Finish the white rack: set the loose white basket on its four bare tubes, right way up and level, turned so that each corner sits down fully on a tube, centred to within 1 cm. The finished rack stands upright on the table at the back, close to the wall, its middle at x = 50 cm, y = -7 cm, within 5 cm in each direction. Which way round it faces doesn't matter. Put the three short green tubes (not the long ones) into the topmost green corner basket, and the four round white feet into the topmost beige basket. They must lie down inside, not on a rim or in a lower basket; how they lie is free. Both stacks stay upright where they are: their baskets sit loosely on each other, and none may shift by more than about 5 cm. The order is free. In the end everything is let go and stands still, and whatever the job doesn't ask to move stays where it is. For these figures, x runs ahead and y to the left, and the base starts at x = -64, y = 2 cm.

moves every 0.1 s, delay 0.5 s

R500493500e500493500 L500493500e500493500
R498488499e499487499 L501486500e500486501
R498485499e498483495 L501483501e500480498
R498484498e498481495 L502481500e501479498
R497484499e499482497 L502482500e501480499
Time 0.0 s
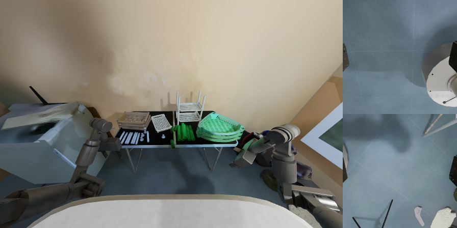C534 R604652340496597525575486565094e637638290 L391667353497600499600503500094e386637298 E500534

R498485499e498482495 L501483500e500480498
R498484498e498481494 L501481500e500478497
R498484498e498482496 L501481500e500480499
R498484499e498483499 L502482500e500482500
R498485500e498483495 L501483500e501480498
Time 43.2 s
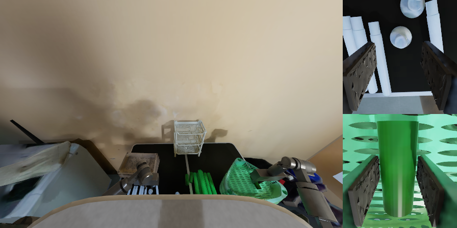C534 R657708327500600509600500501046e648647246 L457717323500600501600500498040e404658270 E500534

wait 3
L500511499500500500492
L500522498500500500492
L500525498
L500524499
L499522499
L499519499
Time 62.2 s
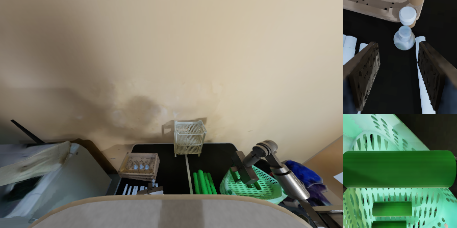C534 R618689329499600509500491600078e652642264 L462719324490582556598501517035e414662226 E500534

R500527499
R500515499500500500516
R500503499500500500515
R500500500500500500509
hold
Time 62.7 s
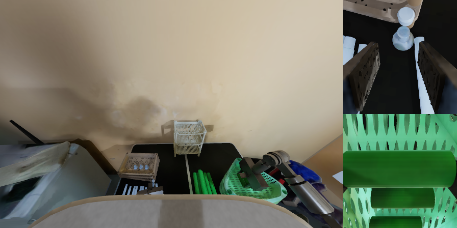C534 R629705327500600509500491600078e660639251 L462719324490582556598501517035e414662226 E500534

hold
hold
hold
hold
hold
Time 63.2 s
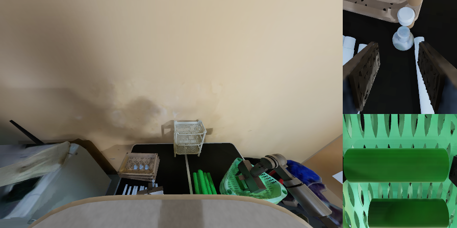C534 R629709327500600509500491600093e659641250 L462719324490582556598501517035e413662227 E500534

hold
L500509508501504500494
L499518517501508500494
L498519517500506500500
L498516514
L498515512
L498515511
L499508507
L500501502
hold
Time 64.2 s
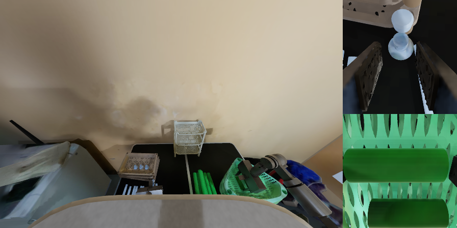C534 R629709327500600509500491600093e659641250 L462727330494582557600500510030e409663231 E500534

hold
hold
R500486500 L500500501500501500471
R500473500 L500500500500501500471
R500464500 L500500500500500500485
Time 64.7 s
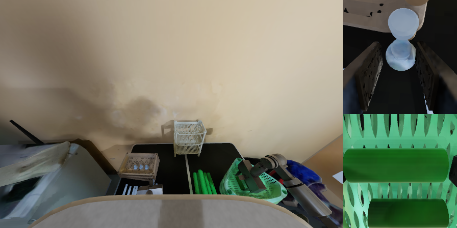C534 R629709327500600509500491600093e659640250 L461731333494582557600501510030e409663234 E500534

R500460498 L500500500500500500485
R501454493 L500500497500500500485
R501451489 L500499493
R501462491 L500496491
R501472493 L500494490
R501486497 L498481486
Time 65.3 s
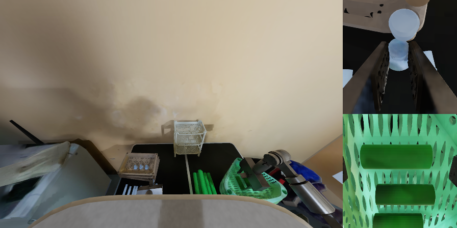C534 R628695326500600508500492600093e661638253 L461731333494582557600501509016e409663233 E500534

R501497500 L496468483
L491454490500502500490
L486444500e504499491
L480446514500502500490e506500505
L477450525500502499490
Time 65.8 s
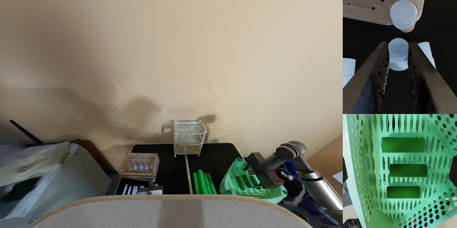C534 R629678322500600509499491600093e664634257 L461726329495582558600500510016e408663230 E500534

L471462536500502499490
L466471545500502499490
L458483543500502500490
L450493539501502500490
L445502533501502500490
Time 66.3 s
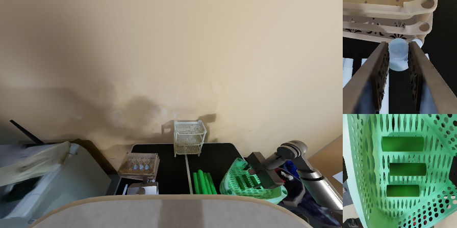C534 R629678322500600509500491600093e664634257 L452699331496582558600501505016e407663230 E500534

L443509529500503500490
L448514524
L455517520
L471524512
L486529505e483496493
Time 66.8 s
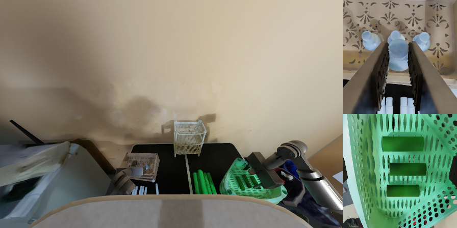C534 R629678322500600509500491600093e664634257 L429693352499582557600500501016e393663246 E500534

L494527502e490498493
L499524500
L500513500500501500525
L499502500500501500525
L500499500500500500514
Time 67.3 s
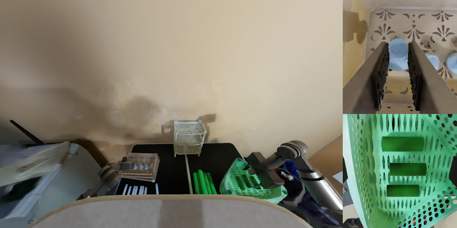C534 R629678322500600509500491600093e664634257 L410703361500581558600500500016e375660248 E500534

hold
hold
hold
hold
hold
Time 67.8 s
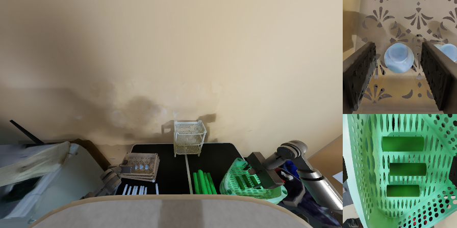C534 R629678322500600509500491600093e664634257 L409710361500582558600500499040e373659247 E500534

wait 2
L500490500
L500479500
L500469499495499500500
L500461496489498500500
L501456497486498500500
L500458495483497500500
L501466498487498500500
L501475499491499500500
L500487500496499500500
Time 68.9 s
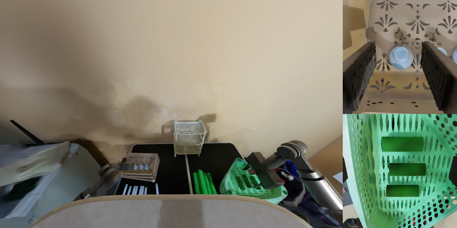C534 R629678322500600509499491600093e664634257 L408698359499586550600501501040e375658255 E500534

L500495502
hold
hold
hold
hold
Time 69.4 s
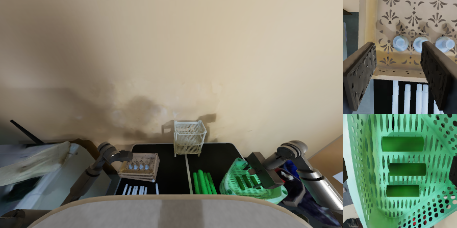C534 R629678322500600509500491600093e664634257 L409682358498595532600501504040e380653277 E500534

hold
hold
hold
hold
hold
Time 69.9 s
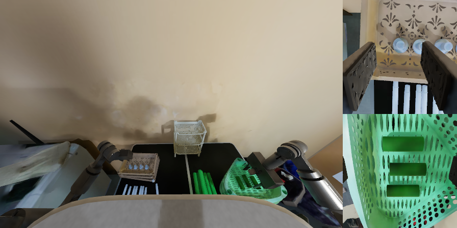C534 R629677322500600509500491600093e664634257 L409683358498595532600501504040e380653278 E500534

hold
hold
hold
hold
